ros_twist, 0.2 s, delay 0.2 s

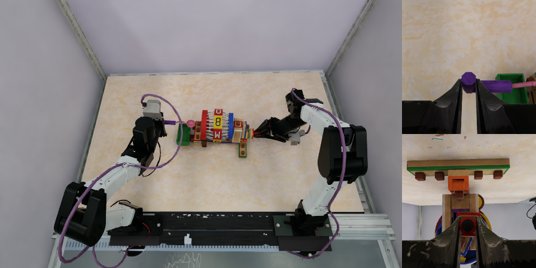R 336 -170 96, 3 55 -83, -100 7 1, 17. L 374 221 154, 96 -8 -28, -8 -100 0, 16. Camera -157 25 959, 50 4 -87, 1 -100 -4

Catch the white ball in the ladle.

right_twist: {linear: {x: 0.010, y: 0.001, z: -0.001}, angular: {x: 0.00, y: -0.05, z: -0.01}}
right_gripper: {position: 0.004}
left_twist: {linear: {x: 0.000, y: 0.000, z: 0.000}, angular: {x: 0.00, y: 0.00, z: 0.00}}
left_gripper: {position: 0.001}
